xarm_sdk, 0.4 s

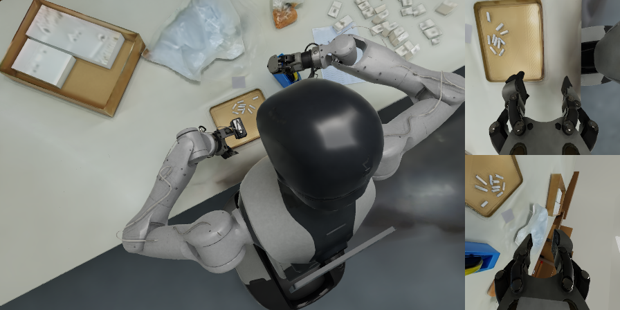R 423 -186 238, 40 81 -44, 19 39 90, 39. L 269 60 120, -4 -54 -84, -100 9 -1, 69. Camera 53 172 1200, 16 -9 -98, -47 -88 0
right.set_servo_cartesian([422.6, -185.9, 237.8, 116.1, 0.0, 153.9])
right.set_gripper_position(278)
left.set_servo_cartesian([269.0, 60.2, 119.7, -179.6, -33.0, -95.1])
left.set_gripper_position(484)

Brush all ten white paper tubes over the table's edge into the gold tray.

finish()
